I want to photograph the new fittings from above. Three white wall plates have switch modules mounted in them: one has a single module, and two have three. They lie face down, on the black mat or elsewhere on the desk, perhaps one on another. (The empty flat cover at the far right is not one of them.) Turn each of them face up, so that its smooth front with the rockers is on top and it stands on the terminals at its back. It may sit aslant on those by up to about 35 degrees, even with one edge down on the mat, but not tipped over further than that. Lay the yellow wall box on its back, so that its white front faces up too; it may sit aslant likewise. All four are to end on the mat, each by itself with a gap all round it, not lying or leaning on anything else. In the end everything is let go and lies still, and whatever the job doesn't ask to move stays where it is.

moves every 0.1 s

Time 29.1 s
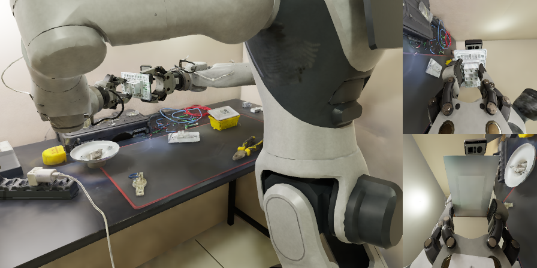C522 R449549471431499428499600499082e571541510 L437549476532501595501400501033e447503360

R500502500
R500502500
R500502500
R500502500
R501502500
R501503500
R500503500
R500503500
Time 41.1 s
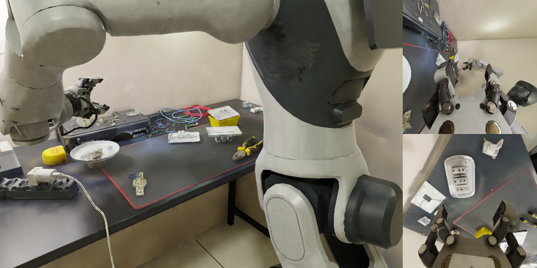C522 R583584543525597497488500401111e590450519 L425549457532501595502400500065e448498356

hold
hold
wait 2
R506503507501499501465
R512507514502499501465
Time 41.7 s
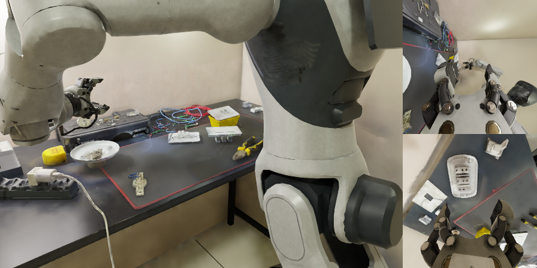C522 R584584546524597499490501400091e590451520 L425549457532501595502400500065e448498356

R514516513502500501477
R511522509501500501495
R509522505
R507516505
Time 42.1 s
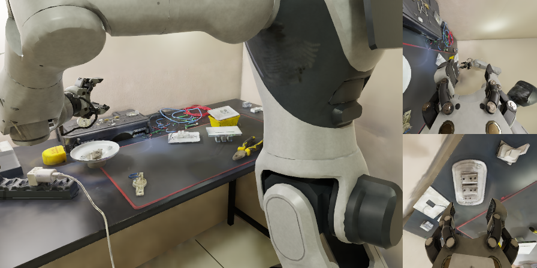C522 R587592549523597500491502400077e590456524 L425549457532501595502400500065e448498356

R504513503
R502512501
R501511499
R500509500
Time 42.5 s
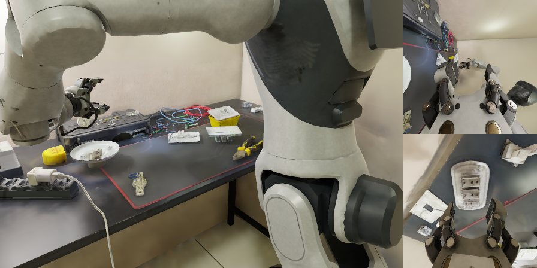C522 R588596550524597500491502400077e589460526 L425549457532501595502400500065e448498356

R500507500e493505501
R500507500e493505501
R501506500
R501506500
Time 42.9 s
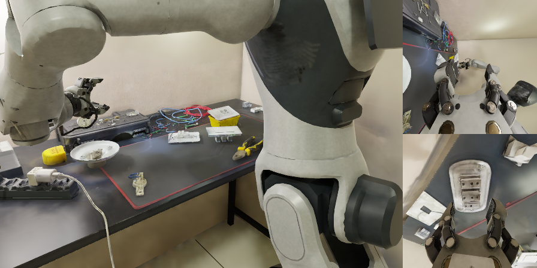C522 R588599550523597500491502400077e587462527 L425549457532501595502400500065e448498356

R500505501
R500503500
hold
hold
hold
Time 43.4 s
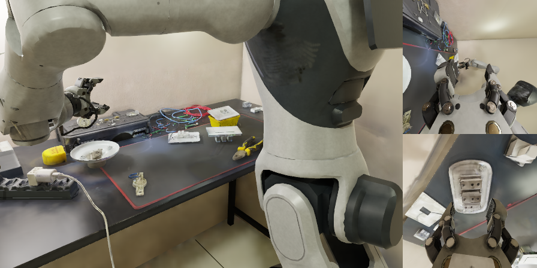C522 R588600550524597500491502400077e587463527 L425549457532501595502400500065e448498356

R499500500501500500460 L500500500500500500470
R500500500500500500460 L500500500500500500470
R500500498500500500460 L500500500500500500480
R500500500500500500477
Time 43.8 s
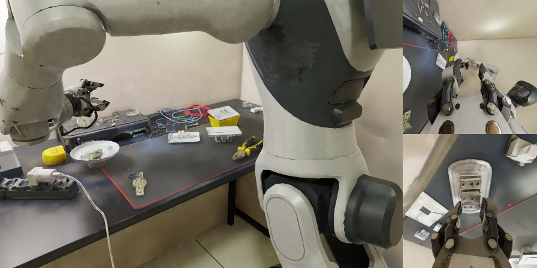C522 R588600550523597501491503400044e587463527 L425549457532501595502400500035e448498356

R500500500500500500480
R500500500500500500480
R500500500500500500480
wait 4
R496495506 L501498500500499497500
R492491511 L502496500499499494500
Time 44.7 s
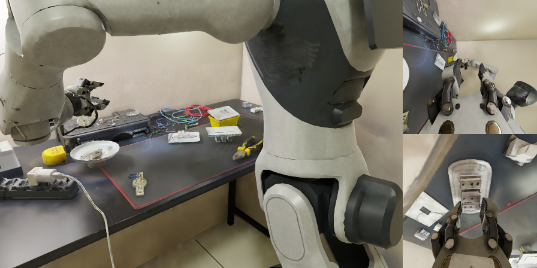C522 R588599551524597500490502400044e588462527 L425548458531500595498400500035e448498356

R486480510497504504490 L505497501498498489500
R483472503493508508490 L506497502498497486500
R476471499491512512490 L510499503498497484500
R470474496489514513490 L512500505497497482500
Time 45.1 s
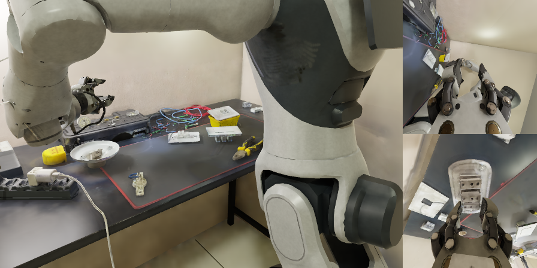C522 R579589550511598485478488403044e593458526 L428546459527496596477403502035e449496355

R461476493487515514490 L515502506497497481500
R455477491488514514490 L516502507497497481500
R450479489488513513490 L519505509497497481500
R447480487488513513490 L520505510497497482500
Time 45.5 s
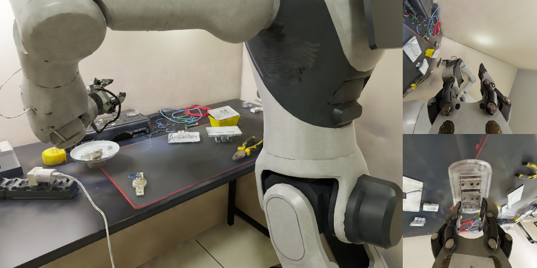C522 R560580545487593467463464414044e598458527 L434547463520493598451413504035e449496354

R446483487489512512490 L522507510497497481500
R447485485489511512490 L523507511498497481500
R446486485489511512490 L525508513498497481500
R446487485489511511490 L525508514497497480500
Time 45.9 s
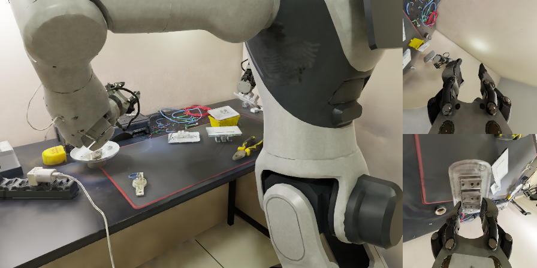C522 R540574539467584457457446427044e598461529 L441550468514492599432427504035e449497354

R446488484490511510490 L525509514497498480500
R446489484490510510490 L525509514497498481500
R445489484489510511490 L525509514497497481500
R445490484489511511490 L525509515498497481500
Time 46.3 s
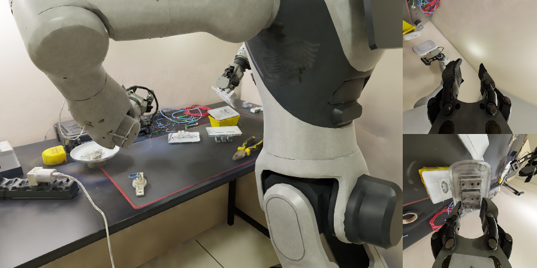C522 R514568532445568452456427447044e595468531 L452553474506493600412452502035e449502356

R445491483489511511490 L525509515498497480500
R445491482489511511490 L524509515497497480500
R445492482488512512490e492528508 L522508515497498481500
R446492482487512513490e491531507 L521508515498498481500
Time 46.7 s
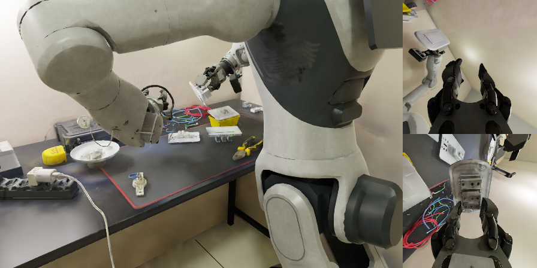C522 R491564526426549454463413467044e591477534 L460557481500496600402479499035e449508358

R450492484486513513490 L518507514498497481500e505520503
R453494485486513513490 L517506514497497481500e506520502
R463496486487512512490 L513504512498497483500
R472498489489511511490 L511503511499498485500
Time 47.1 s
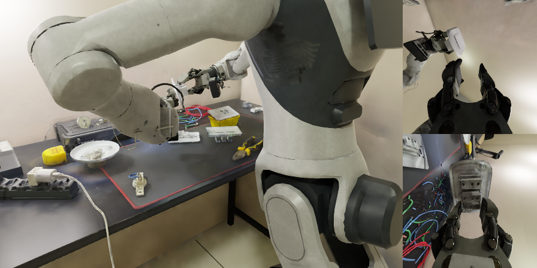C522 R474561521411526463476403491044e586488535 L465560486495500600400504495035e450515360

R481498492491508508490 L508503510499498488500
R486499493493505506490 L506501509499499491500
R489498496496504504490 L504500508499500495500
R492498497498502502490 L502499507
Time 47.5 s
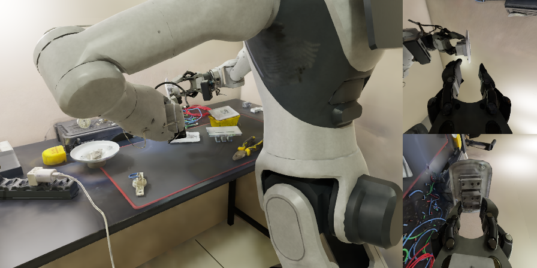C522 R468561519407517469482402501044e584494535 L467560490493502600401515493035e451518362

R495497498e502506501 L501499504
R498498500e503505501
R500499502
R500499502
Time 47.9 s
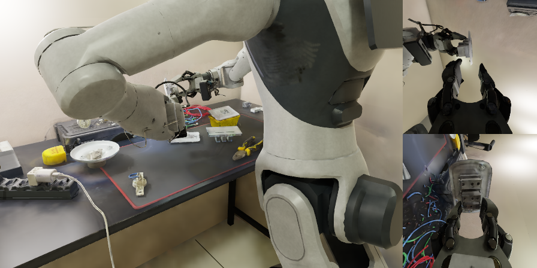C522 R468561519406516469483401501044e584496535 L467560490494502600401515493035e451519362

R500499502
R500499501
R499499501
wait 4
L499502511500502498500
L498503519501503498500
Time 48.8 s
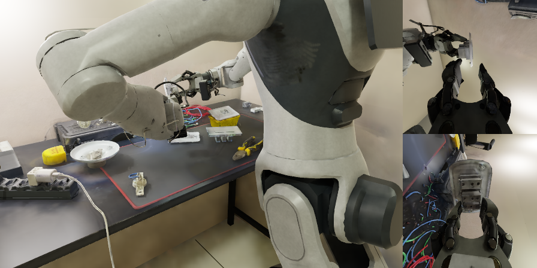C522 R468561519406516469483401501044e584496535 L467561493495502600402517495035e451520363

L497501515
L499501512
L501500512500501499500
L500499512
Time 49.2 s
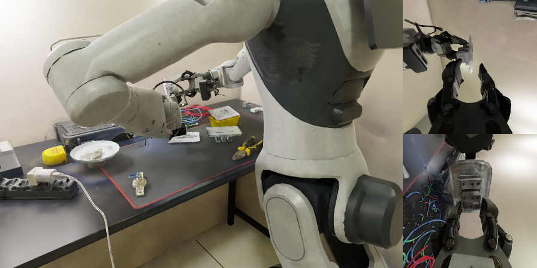C522 R468561519406516469483401501044e584496535 L467561498497502600402518496035e451524367

L499499510
L500500508
L500500506
L500500505
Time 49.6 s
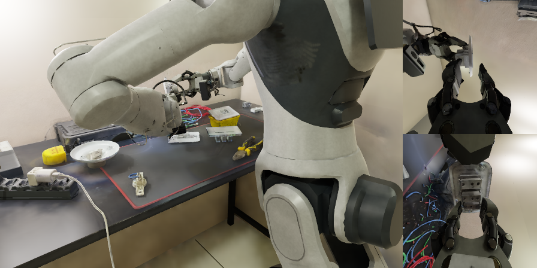C522 R468561519406516469483401501044e584496535 L467562501497502600402518496035e451526369

L500500505
L500500505
L500500505
L500499503
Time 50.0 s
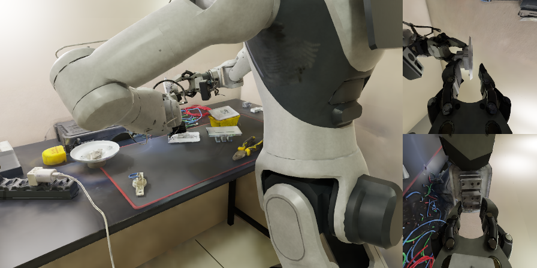C522 R468561519406516469483401501044e584496535 L467562503497502600402518496035e451527370

hold
hold
hold
hold
L501500499500501500465
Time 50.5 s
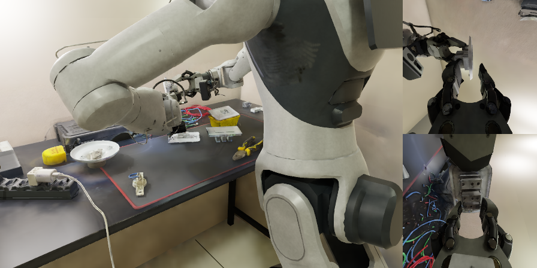C522 R468561519406516469483401501044e584496535 L467561503497502600402518497028e451527371

L501500499500501500465
L499500499500500500478
L500500500500500500492
L500500500500500500492
L501500500500500500492
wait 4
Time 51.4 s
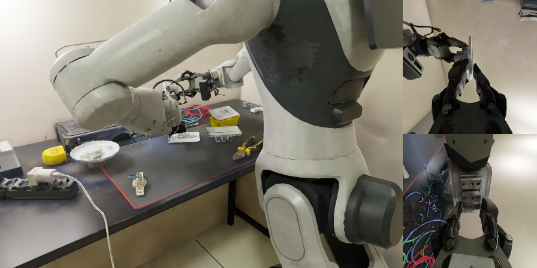C522 R468561519406516469483401501043e584496535 L466561503497502600402518497009e451527371

R501500500500500500534
R501500500500500500534
R500500500500500500526
R500500500500500500508
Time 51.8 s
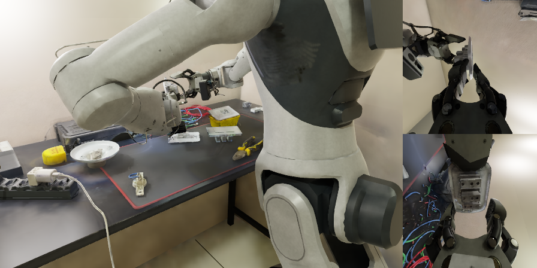C522 R467561519406515469484401501076e584496535 L467562503497502600402518497009e451527371

hold
hold
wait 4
R508499500 L492501500
R515498501 L484503500
